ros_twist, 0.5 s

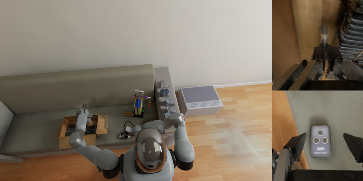R 341 192 70, 20 54 -82, 93 -36 -1, 72. L 500 629 63, 1 34 -94, -100 -7 -4, 9. Camera -102 50 1534, 56 -3 -83, -9 -100 -3

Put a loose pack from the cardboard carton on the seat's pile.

right_twist: {linear: {x: 0.115, y: -0.030, z: 0.145}, angular: {x: 0.69, y: -0.24, z: -0.54}}
right_gripper: {position: 0.072}
left_twist: {linear: {x: 0.000, y: -0.107, z: 0.217}, angular: {x: -0.70, y: -0.17, z: 0.18}}
left_gripper: {position: 0.000}
